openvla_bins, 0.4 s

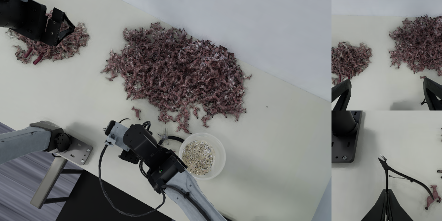R -137 78 676, -66 -21 72, 45 -88 15, 4. L -250 -199 473, 23 -27 94, 89 45 -8, 98. Camera 753, 0 -15 -99

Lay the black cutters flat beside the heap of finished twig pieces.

100 107 133 130 130 137 1 128 128 128 128 128 128 255
